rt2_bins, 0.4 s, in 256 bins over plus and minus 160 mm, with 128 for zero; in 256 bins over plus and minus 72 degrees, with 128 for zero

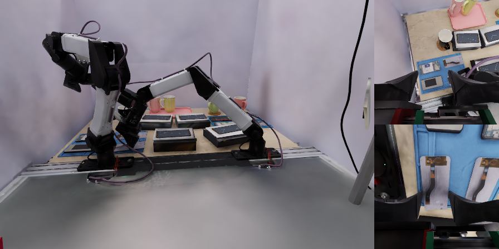R 142 237 25, -5 50 -86, 100 6 -2, 72. L 234 407 264, 80 -18 -57, -22 -98 1, 85. Camera -662 72 419, 93 -11 -36, -12 -99 0

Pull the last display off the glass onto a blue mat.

0 128 128 128 128 128 128 71 129 128 129 129 127 127 0
